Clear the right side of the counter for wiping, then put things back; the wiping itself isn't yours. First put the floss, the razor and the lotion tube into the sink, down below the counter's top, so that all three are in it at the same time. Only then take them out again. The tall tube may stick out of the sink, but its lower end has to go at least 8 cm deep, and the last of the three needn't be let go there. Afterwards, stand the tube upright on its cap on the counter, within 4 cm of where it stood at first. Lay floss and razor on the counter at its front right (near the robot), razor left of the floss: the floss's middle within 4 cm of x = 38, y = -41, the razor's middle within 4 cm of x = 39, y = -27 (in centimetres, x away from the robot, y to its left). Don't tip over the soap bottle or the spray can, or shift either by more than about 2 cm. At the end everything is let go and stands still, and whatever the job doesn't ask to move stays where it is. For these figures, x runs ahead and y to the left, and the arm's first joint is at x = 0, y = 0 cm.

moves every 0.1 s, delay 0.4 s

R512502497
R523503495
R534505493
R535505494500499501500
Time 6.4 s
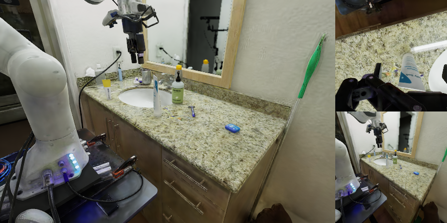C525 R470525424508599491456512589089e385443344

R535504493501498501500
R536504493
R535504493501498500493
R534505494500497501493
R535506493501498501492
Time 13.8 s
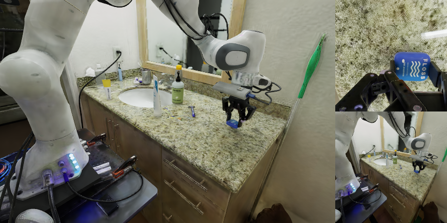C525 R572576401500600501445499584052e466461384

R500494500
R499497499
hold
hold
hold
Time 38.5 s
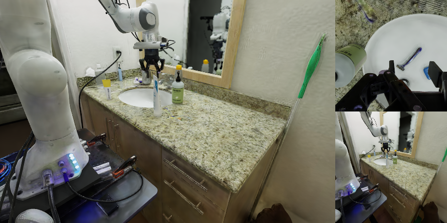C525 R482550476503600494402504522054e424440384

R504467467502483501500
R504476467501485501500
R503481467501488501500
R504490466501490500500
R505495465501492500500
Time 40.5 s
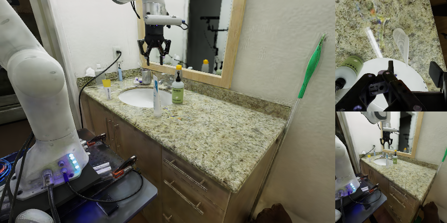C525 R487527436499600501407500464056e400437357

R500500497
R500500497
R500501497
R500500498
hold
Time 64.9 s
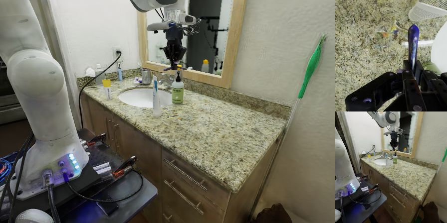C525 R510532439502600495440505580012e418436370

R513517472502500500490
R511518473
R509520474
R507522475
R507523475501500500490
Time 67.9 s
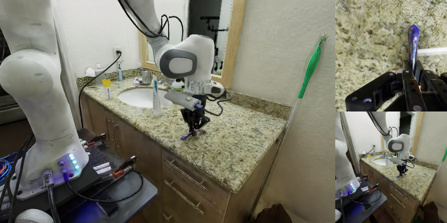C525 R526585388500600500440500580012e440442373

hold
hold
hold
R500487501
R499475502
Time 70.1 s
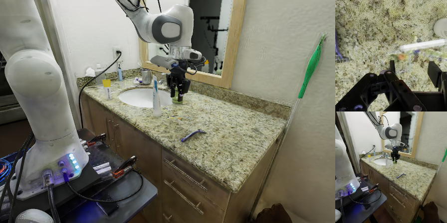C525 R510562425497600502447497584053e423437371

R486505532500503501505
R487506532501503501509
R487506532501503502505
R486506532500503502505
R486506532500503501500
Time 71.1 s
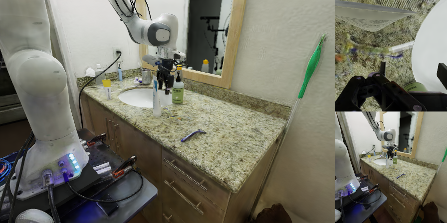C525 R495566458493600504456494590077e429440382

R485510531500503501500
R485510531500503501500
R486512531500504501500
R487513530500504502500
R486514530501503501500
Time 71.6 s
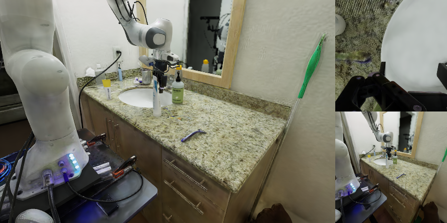C525 R488569473490599505461492592077e432443389

R486514530501503501500
R485515529501503501500
R486516529500503502500
R487517529500503502500
R487517529
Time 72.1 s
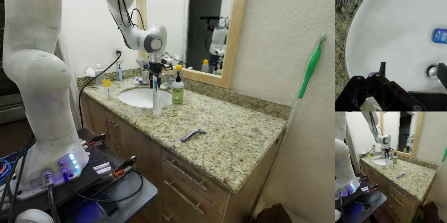C525 R479576490488599506467490594077e436448399

R487518528500502501500
R487520526
R488521526500502500500
R493514516
R495513513
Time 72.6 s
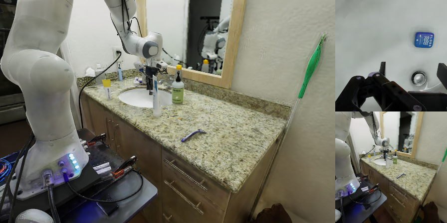C525 R472583503486599507471489595077e438454408

R496513511
R493517515
R495512510
R499508505
R499508503
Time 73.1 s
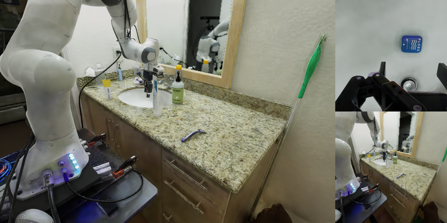C525 R468591512485599507473489596077e440461415

R498512504
R498511505
R499508504
R499507503
R499508504
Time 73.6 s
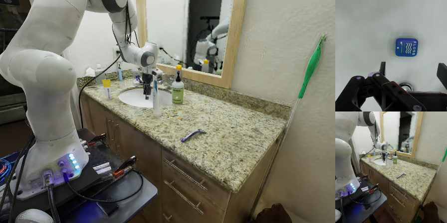C525 R465596515485599507473489596077e440465419

R499509504
R500506502
R500503501
hold
hold
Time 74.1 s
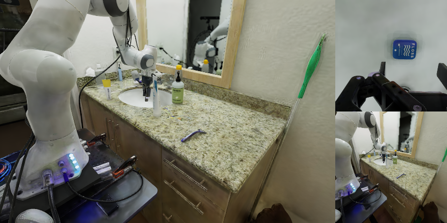C525 R464600517485599507473489596077e441467421

R499511501500501500500
R498521501
R497532502
R497533502
R497528502500501500500
R497525503
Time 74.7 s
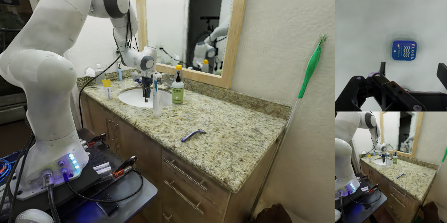C525 R464603517485599507473489596077e441469422

R498521503
R498519503
R499513502
R499508502
R500504501500500499460
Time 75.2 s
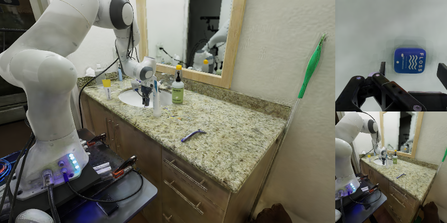C525 R462617518485599507474489596077e443477427

R501502500500500499460
R501502500500500500460
R500502500500500500460
R500502500500500500460
R499502500500500500460
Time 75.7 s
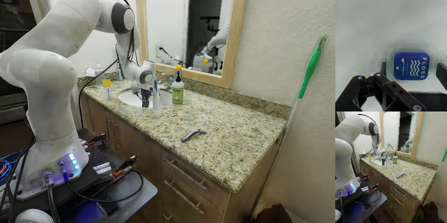C525 R461621518485599507474489596070e443480429

R499502500500500500460
R499502500500500500460
hold
hold
hold
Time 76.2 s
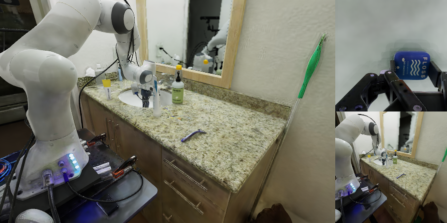C525 R461622518485599507474489596052e443480429

hold
R501493499
R502484499
R505466497
R507453495
R505468495
R501490497
R499505500
hold
R501495501
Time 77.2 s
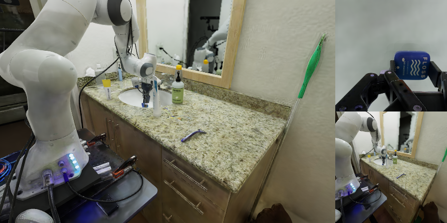C525 R463609518485599507474489596052e442473426

R500497499
hold
hold
hold
hold
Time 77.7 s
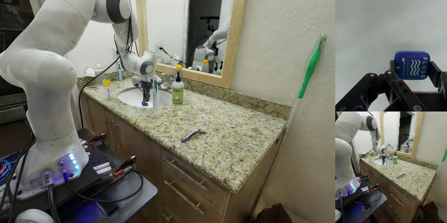C525 R463608518485599507474489596052e442472424

hold
R504490493
R509479486
R517465473
R520460465
R522461460499500499490
R521464460
R519470464
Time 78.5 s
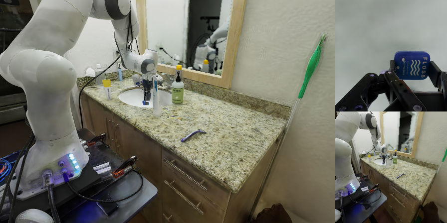C525 R466603514485599507474489596052e442468421

R518474467499500499490
R516479471
R514480473
R514481473499500499490
R515482472
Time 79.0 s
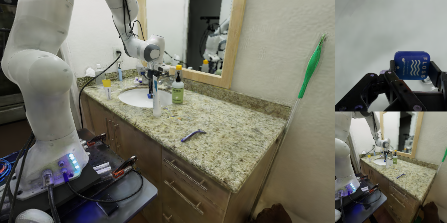C525 R478585496487599507474490596052e439453406

R514484472499499498490
R516485470
R516487470
R516488469499500499490
R516490470
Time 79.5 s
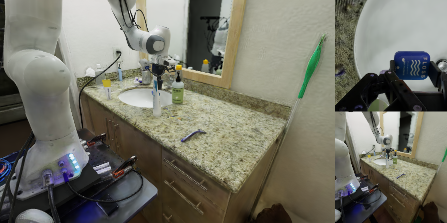C525 R486575482488599506474491596052e436446396

R515491469
R516493468499500499490
R516493468
R515495468499500498490
R516496468
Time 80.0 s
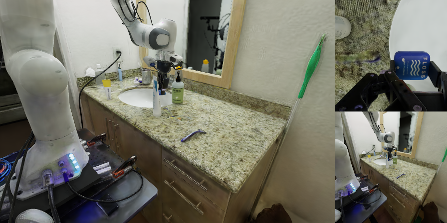C525 R494569467490599505473492596052e433442388

R516497468
R517498468499500499490
R516498468
R515498468499500498490
R515498468
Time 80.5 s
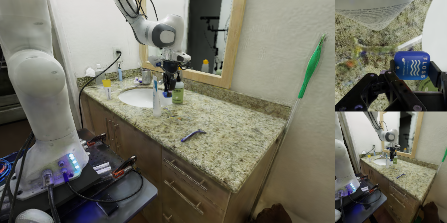C525 R503567451492600504474494596052e430440381

R516498468
R516498468
R517497468499500499490
R515497469
R515497469499500498490
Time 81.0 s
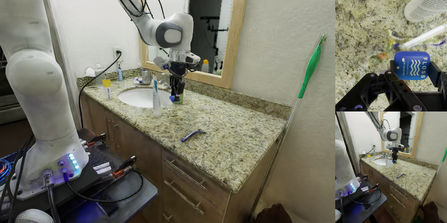C525 R511566435494600503474495596052e430439377

R515497468
R516497468
R516498469499500499490
R516498469
R516499469499499499490
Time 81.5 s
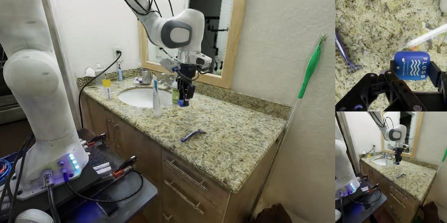C525 R520565419496600503474496596052e430439373

R517500468
R517502468499500499490
R518503470
R518504470499500499490
R517505470
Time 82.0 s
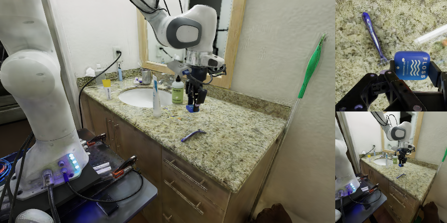C525 R528564402498600502473497596052e431439371

R517507470499500499490
R517509471
R517511471
R516512471
R516514473
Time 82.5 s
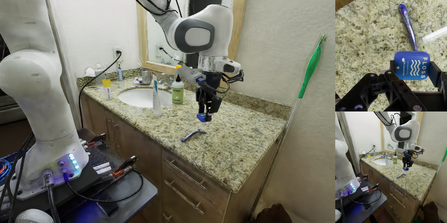C525 R536566386499600501473499596052e436440370

R516515474500500499490
R514517477
R510516482
R508514487
R506507493
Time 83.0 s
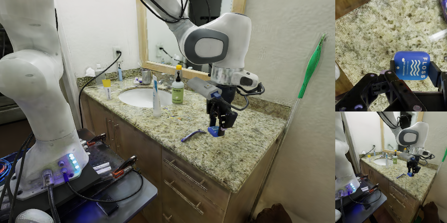C525 R544573371500600500473500596052e444443370

R503507496
R502508498
R502511497
R503509496
R502506497
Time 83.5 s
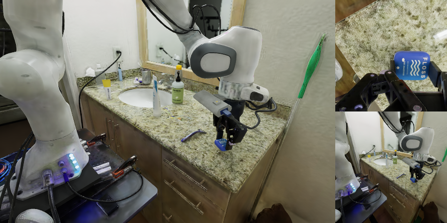C525 R548580364501600500473500596052e451447370

R502505498
R502507498
R502506498
R502503499500500500523
R501500500500500500523
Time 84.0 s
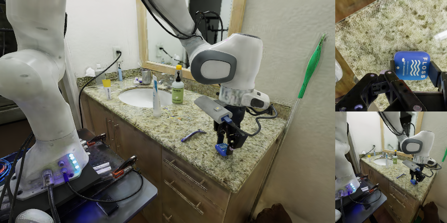C525 R549584362501600500473500596052e454448370

R501499501500500500523
R500499500500500500516
R500499500500500500507
hold
hold
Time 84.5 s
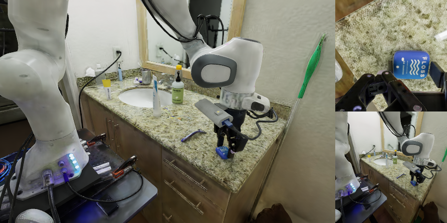C525 R549586362501600500473500596062e455449370

hold
R500488500
R499477500
R499459499500500500507
R498451499500500501507
R498447499500501501513
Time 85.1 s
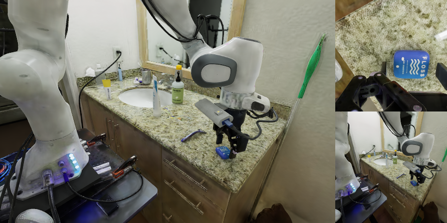C525 R550585362501600500473500596074e454449370

R499447499499501501507
R499470499499500500506
R499492500
R500507499
R502504499
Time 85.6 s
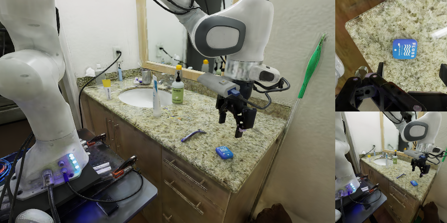C525 R550563362501600501473499596086e444443367

hold
hold
hold
hold
hold
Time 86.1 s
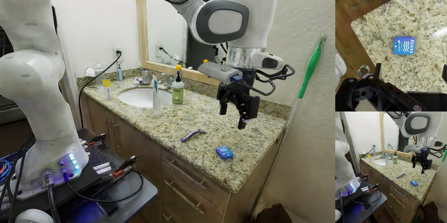C525 R550558361501600500473500596089e441442366

hold
hold
hold
hold
hold
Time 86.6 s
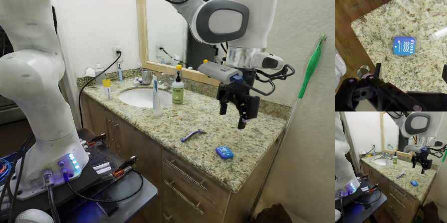C525 R549558361501600500473500596089e441442366

hold
hold
hold
hold
hold
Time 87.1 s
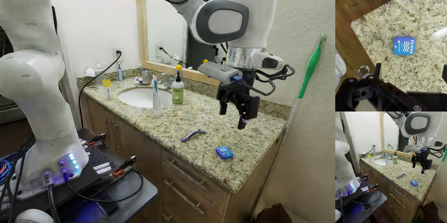C525 R549558361501600500473500596089e441442366

hold
hold
hold
hold
hold
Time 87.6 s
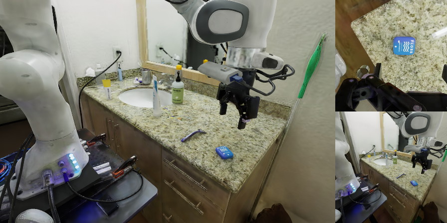C525 R549558361501600500473500596089e441442366

done
